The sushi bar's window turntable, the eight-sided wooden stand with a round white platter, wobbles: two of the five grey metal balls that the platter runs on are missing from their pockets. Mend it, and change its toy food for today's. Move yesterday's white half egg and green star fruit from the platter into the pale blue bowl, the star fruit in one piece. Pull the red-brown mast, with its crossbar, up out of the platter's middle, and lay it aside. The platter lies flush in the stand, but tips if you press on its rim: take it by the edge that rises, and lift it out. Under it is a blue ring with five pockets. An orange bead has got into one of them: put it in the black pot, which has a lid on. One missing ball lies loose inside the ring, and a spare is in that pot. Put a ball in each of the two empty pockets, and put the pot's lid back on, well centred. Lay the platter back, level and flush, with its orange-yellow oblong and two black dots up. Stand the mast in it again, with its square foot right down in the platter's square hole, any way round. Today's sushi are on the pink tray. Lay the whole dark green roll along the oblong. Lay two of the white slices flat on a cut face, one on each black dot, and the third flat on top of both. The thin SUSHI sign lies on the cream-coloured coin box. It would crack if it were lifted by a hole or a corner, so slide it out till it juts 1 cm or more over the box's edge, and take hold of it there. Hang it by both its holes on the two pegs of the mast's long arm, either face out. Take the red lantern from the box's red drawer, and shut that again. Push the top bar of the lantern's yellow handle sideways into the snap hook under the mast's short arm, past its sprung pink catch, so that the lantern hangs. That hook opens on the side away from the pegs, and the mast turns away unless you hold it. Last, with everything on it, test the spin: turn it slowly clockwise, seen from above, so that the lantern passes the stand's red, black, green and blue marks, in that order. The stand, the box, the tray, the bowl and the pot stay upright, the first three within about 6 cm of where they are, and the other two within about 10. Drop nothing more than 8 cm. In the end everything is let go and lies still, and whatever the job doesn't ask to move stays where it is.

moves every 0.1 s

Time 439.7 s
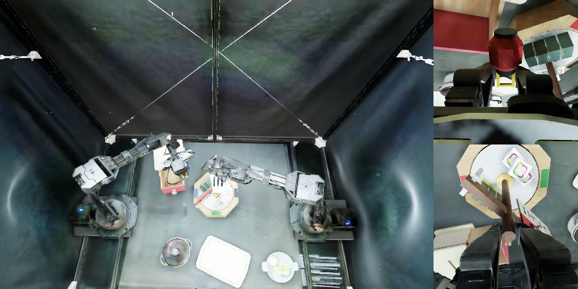C564 R504755330499600500496500400015 L468774344531580449590493543023

L531492509482491489490
L532492509481491488490
L534491509480491487490
L534490509480492487490
L534490508479492486490
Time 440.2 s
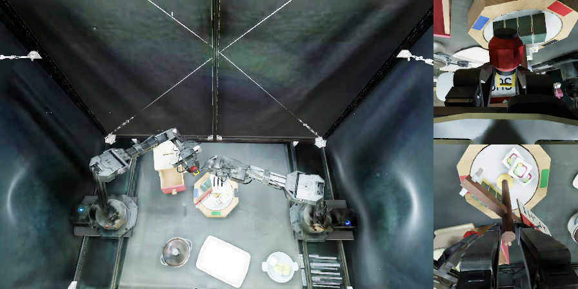C564 R504755330499600500496500400015 L482774347549555432583495556023

L534489508480493486490
L535488509480493485490
L536488508480494485490
L536488507481494485490
L536486506481494484490
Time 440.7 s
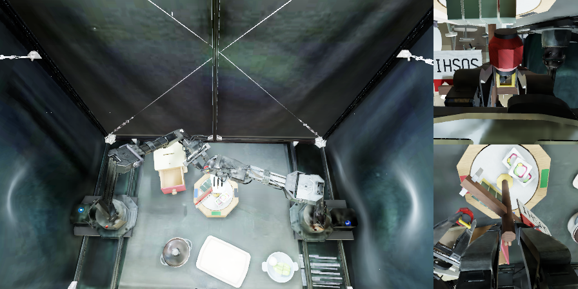C564 R504755330499600500496500400015 L496773350564522426576499565023

L534486501485495485490
L532486497488497487490
L527486490494499492490
L522488486498500495490
L514488490500500496490
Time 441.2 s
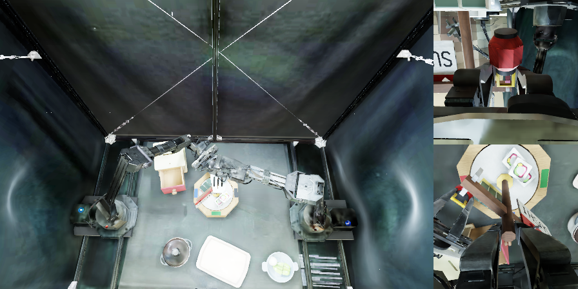C564 R504755330499600500496500400015 L507772348569504427573501569023

L506489497500499497490
L503489501
L501490502
L501489501
L500490502
L501489501
L500490501
L501490501
L500490501
L500490501
L501490501
L500490501
L500490501
L501490501
L500490501
L500490501
L501489502
L500489501
L500491501
L500490501
L501490501
L501490501
L500490501
L501490501
L500490501
L501491501
L501490501
L500490502
L500490501
L500490501
L500491501
L500489502
L501490501
L500490501
L501489501
L501489501
L500490501
L501489501
L501491501
L501490501
L501489501
L503489499502501497490
L504487497502502497490
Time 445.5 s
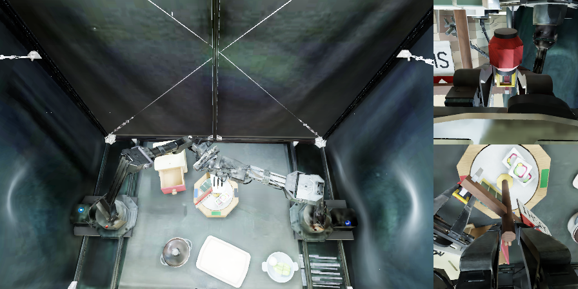C564 R504755330499600500496500400015 L509772347569503428572500569023

L506486496503502497490
L506490494502503498490
L506493493501503498490
L506495494501503499490
L504494496
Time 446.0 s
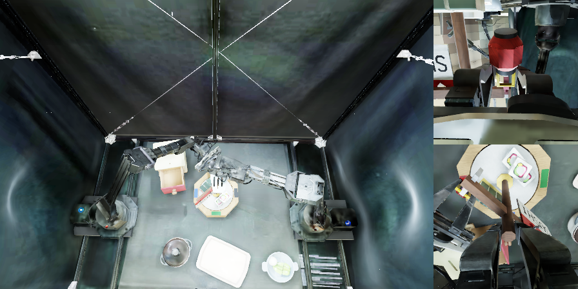C564 R504755330499600500496500400015 L510773346567504426574499567023

L506492494
L507490494
L507489494
L507489493
L507487494
